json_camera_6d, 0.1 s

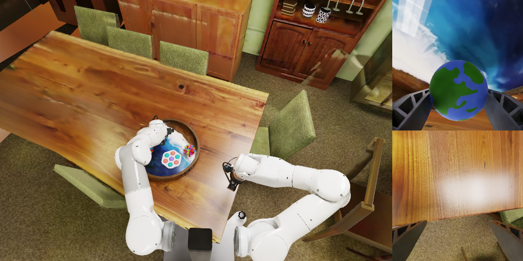R 203 265 1241, -4 39 92, 48 -80 36, 81. L -211 9 1488, -2 5 100, -99 11 -3, 52. Camera 1319, 0 -54 -84
{"right": {"position": [0.203, 0.265, 1.241], "rotation": [-0.877, -0.454, 0.157, 0.479, -0.802, 0.358], "gripper": 0.081}, "left": {"position": [-0.211, 0.009, 1.488], "rotation": [0.111, 0.993, -0.042, -0.994, 0.110, -0.027], "gripper": 0.052}}

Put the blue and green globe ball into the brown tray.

{"right": {"position": [0.203, 0.265, 1.241], "rotation": [-0.877, -0.454, 0.157, 0.479, -0.802, 0.358], "gripper": 0.081}, "left": {"position": [-0.213, 0.011, 1.489], "rotation": [0.109, 0.993, -0.042, -0.994, 0.108, -0.029], "gripper": 0.011}}
